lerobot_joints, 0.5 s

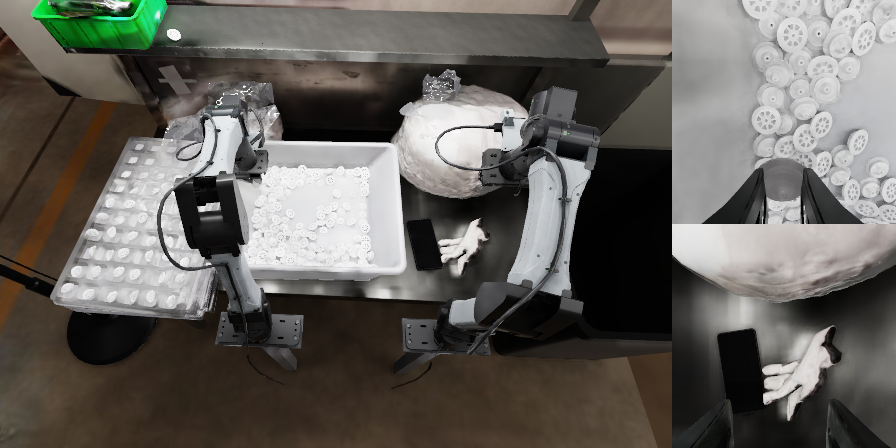R joints -14 78 98 -85 -6 -12, 275 -280 306, 44 0 -90, -1 -100 -1, 46. L joints 8 106 92 -70 4 7, 366 270 138, 11 -5 -99, 0 -100 5, 20. Camera -178 38 901, 48 1 -88, 4 -100 0
{"right_j1.pos": -13.6, "right_j2.pos": 78.1, "right_j3.pos": 98.3, "right_j4.pos": -84.7, "right_j5.pos": -6.3, "right_j6.pos": -12.1, "right_grip.pos": 47, "left_j1.pos": 8.2, "left_j2.pos": 105.5, "left_j3.pos": 91.8, "left_j4.pos": -70.2, "left_j5.pos": 3.6, "left_j6.pos": 7.3, "left_grip.pos": 20}

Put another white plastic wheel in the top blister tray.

{"right_j1.pos": -13.6, "right_j2.pos": 78.1, "right_j3.pos": 98.3, "right_j4.pos": -84.7, "right_j5.pos": -6.3, "right_j6.pos": -12.1, "right_grip.pos": 47, "left_j1.pos": 16.8, "left_j2.pos": 115.8, "left_j3.pos": 109.3, "left_j4.pos": -75.7, "left_j5.pos": 4.5, "left_j6.pos": 18.9, "left_grip.pos": 16}
